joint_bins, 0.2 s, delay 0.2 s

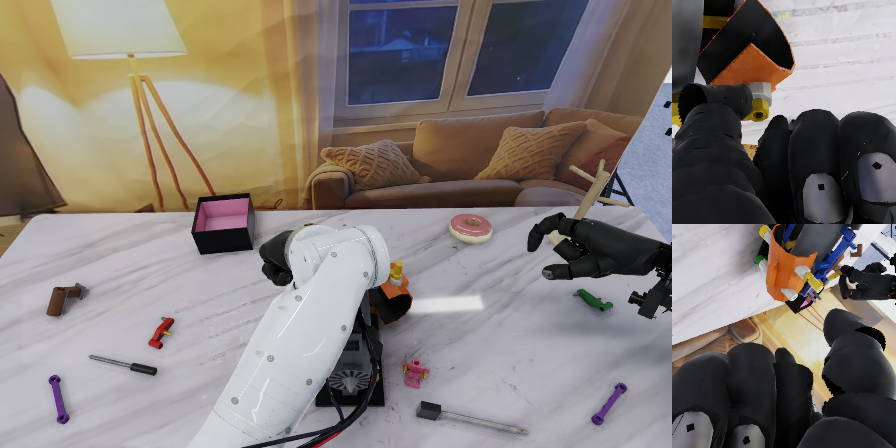R joints -74 -19 60 -81 21 -37 22, 471 -316 249, -9 84 -54, -99 0 16, 40, tips -62 -105 192, -51 -157 204, -50 -116 104, -25 -109 113, -14 -106 108. L joints 68 -106 -64 -80 128 46 -71, 527 62 157, 26 -14 -96, 54 84 2, 24, tips -19 121 207, -8 142 206, -23 116 122, -2 109 119, 11 106 111. Camera 88 -19 703, 71 2 -70, 1 -100 -2

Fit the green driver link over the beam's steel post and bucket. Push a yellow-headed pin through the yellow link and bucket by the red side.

123 133 129 126 124 140 117 106 128 128 128 128 128 128 128 128 128 128 128 128 128 128 128 128 128 128 125 131 126 124 73 128 128 128 128 128 128 128 128 128 128 128 128 128 128 128
